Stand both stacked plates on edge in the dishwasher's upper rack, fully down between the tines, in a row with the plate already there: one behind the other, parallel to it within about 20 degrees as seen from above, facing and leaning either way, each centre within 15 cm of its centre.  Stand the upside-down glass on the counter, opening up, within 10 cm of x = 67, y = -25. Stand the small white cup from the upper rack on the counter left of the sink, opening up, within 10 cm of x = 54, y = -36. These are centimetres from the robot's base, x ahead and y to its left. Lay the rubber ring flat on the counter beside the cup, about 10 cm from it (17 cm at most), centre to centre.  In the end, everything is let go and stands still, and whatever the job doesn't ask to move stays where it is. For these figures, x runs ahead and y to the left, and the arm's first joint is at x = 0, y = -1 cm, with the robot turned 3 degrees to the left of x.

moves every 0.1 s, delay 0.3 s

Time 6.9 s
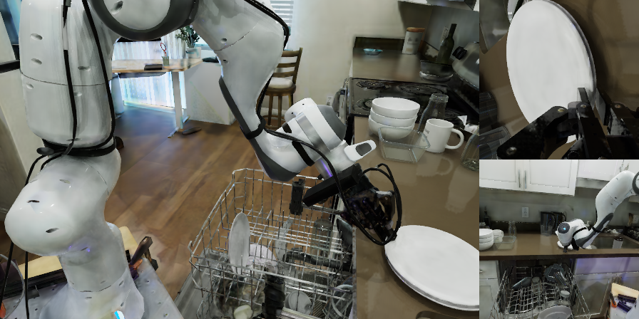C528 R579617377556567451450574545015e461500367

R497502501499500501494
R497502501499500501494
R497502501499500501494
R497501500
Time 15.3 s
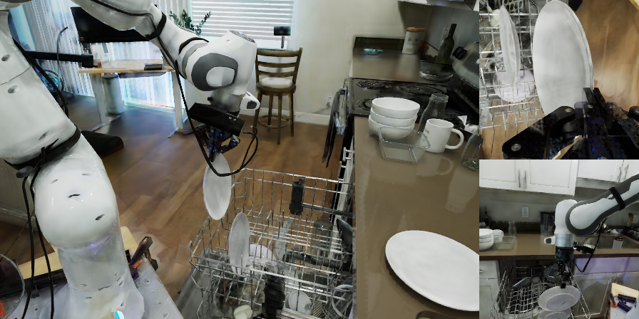C528 R477607448476597510408474529004e417492364

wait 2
R501509498
R503518498
R506533497498500501496
R510546496498500502496
R510545497
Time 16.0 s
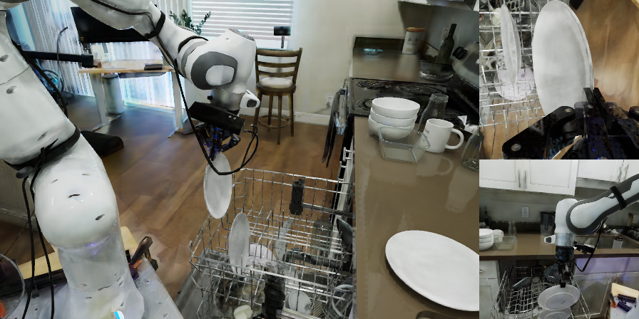C528 R477607449477597510408475529004e417492364

R512549497
R512551498
R510542498
R509545497
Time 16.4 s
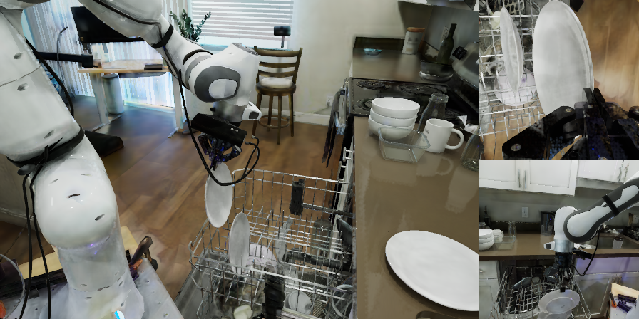C528 R478616448475596509408473530004e422492367

R509548496
R508539496
R508543495498497500496
R508546495498497500496
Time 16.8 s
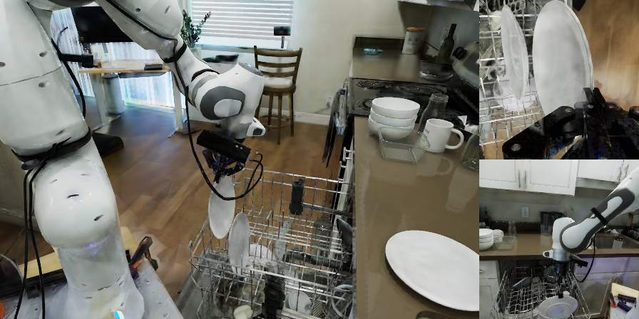C528 R481626447474596510409473531004e431493372

R509550496
R509552496499498501496
R507541497
R506537498500497502496
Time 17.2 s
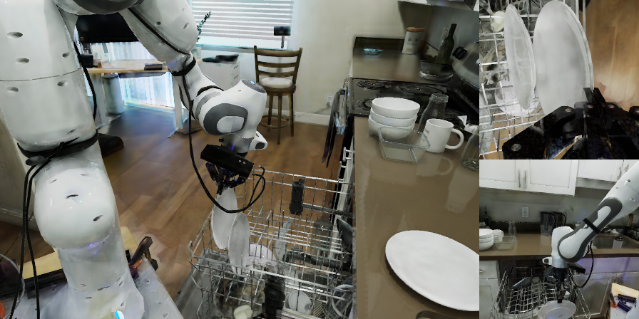C528 R483637447474596509409473531004e439494376

R507533500500497501496
R506528501
R505527500
R503526499
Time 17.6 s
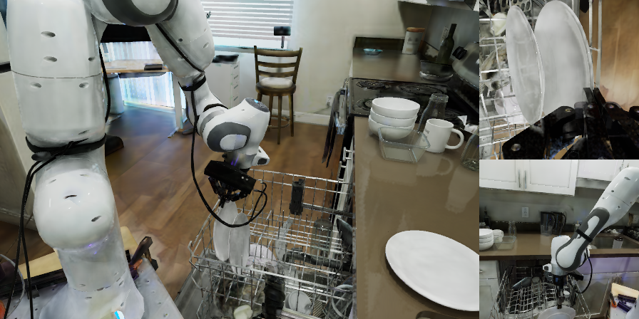C528 R484647445473596509409471531004e449498381

R503524499
R502522499
R502518499
R501517499
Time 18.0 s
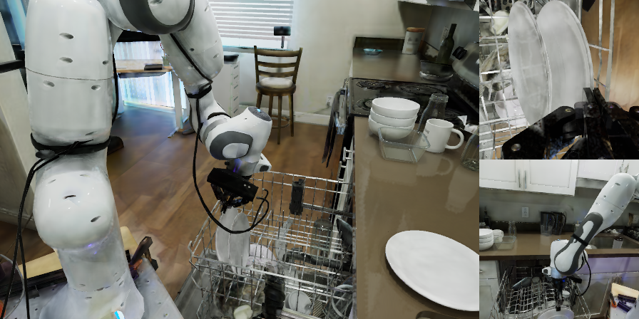C528 R485653446472596509409471531004e454500383

R501517499
R501518499500497501496
R501518498
R501516498
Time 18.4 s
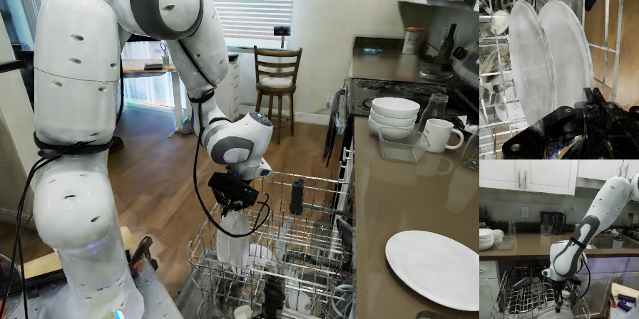C528 R486656446472596509410471531004e457502385

R500514499
R499511499
R499510499
R499509499
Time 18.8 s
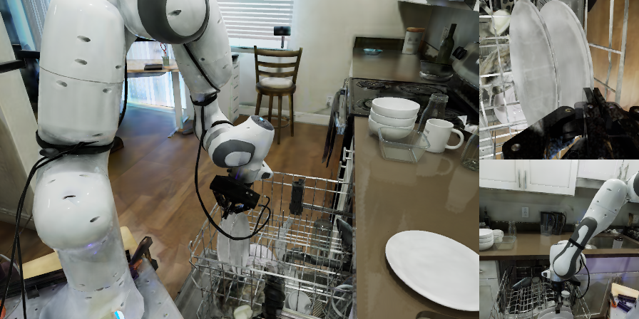C528 R486658445471595509410470530004e459503385

R499509499
R499508499
R499507499
R499507500
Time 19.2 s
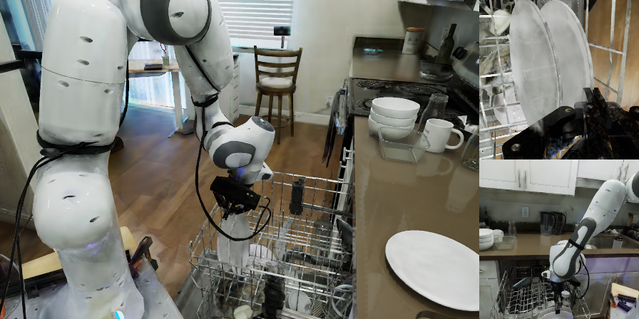C528 R486659445471595509410470530004e460503386

R499504500499499500514
R499501500500499500513
R501492499500500500512
R503484498
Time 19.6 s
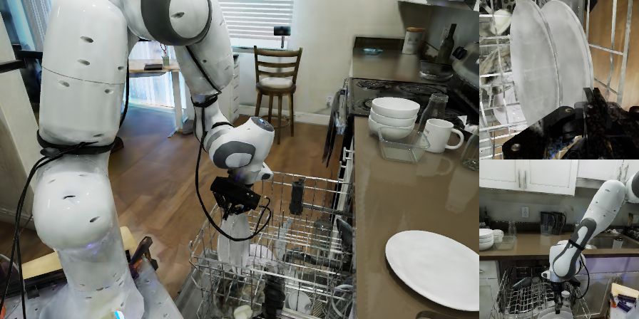C528 R486659445471595509409470529005e460503386

R507467495499500500500
R509452492498500499500
R519443483495501494500
R529441474493502488500
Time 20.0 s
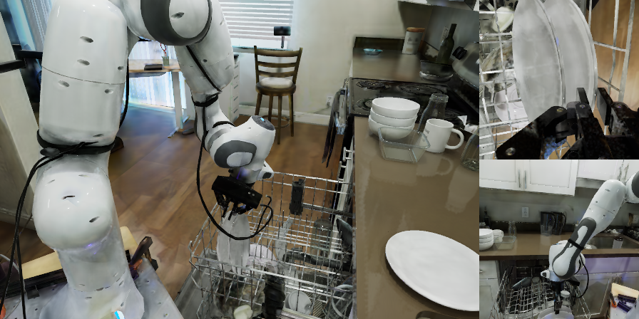C528 R488658446472596510409470529017e459503385

R538444465490504482500
R542448458488506479500
R543452454487507477500
R543454452486507477500
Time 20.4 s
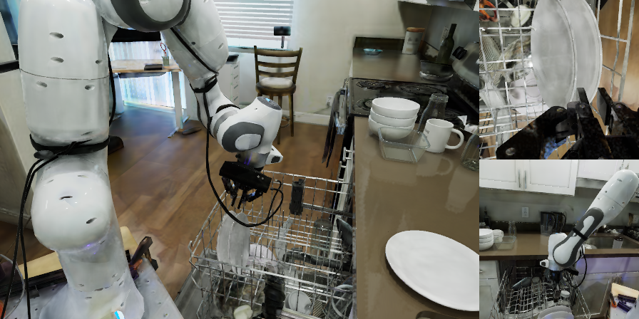C528 R497644444479598508407478529017e451498380

R543456452487508477500
R543457452487508476500
R538464455488507478500
R533470457489507481500
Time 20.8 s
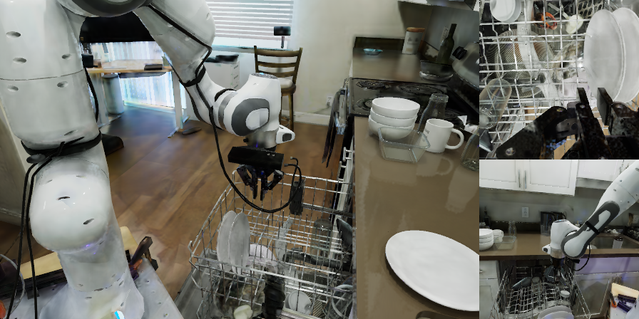C528 R514631435503600497406504534017e441494374

R528475460491507483500
R526479460491506483500
R526480460491506483500
R525482460492506483500
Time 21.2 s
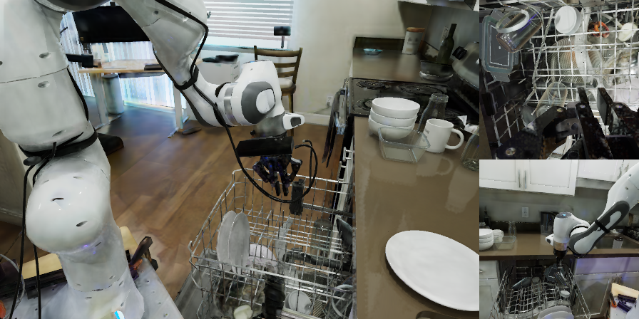C528 R528620424525596486411528536017e436493371

R525484460492506483500
R524486460493505483500
R524488460493505483500
R514492471496504488500
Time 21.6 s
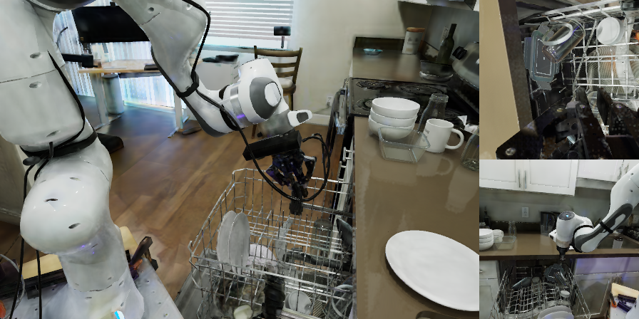C528 R539615413540589477419546537017e434493369

R514493472496504488500
R517493471495503487500
R522492466494504485500
R515496473496503488500
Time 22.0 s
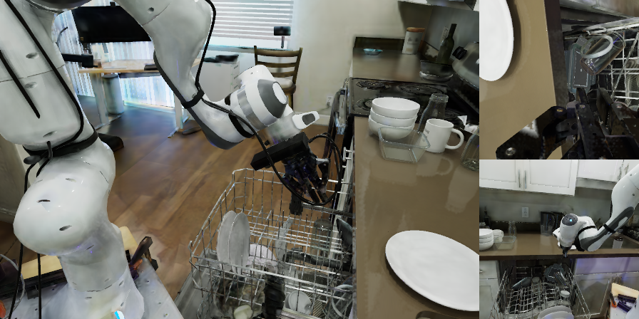C528 R548611402551580469428560535017e435493369

R517498472496504488500
R520498471495504488500
R523498468495504487500
R520499475496504489500
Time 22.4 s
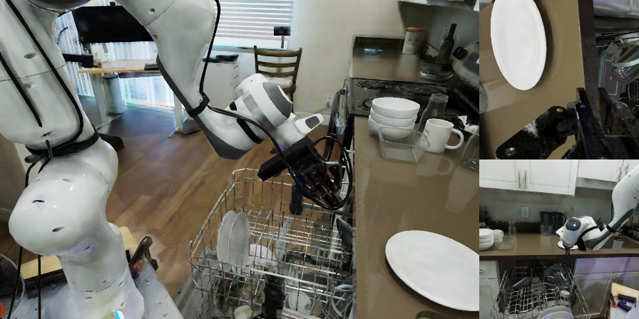C528 R555608394561571464438571533017e436493368

R520504481498503492500
R519508486499503495500
R518510488500502497500
R517511489
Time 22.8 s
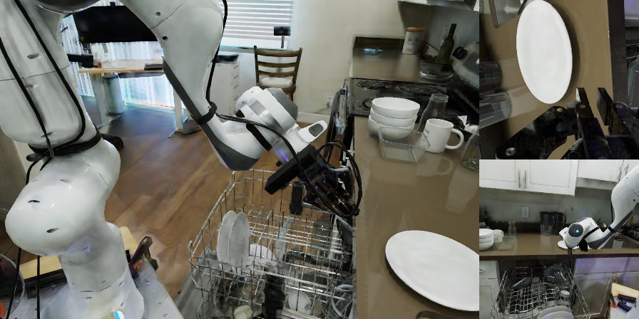C528 R560607385568561459447579530017e439493368

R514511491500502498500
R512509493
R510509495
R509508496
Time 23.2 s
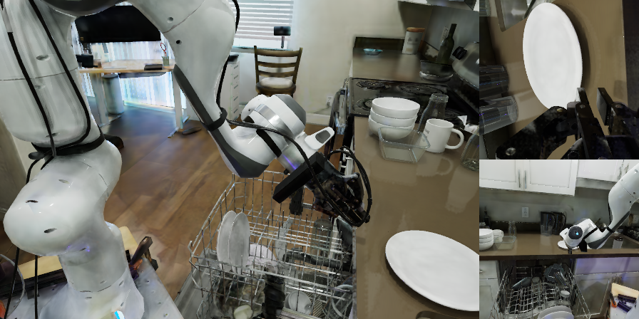C528 R565609381569559457450581530017e443494368

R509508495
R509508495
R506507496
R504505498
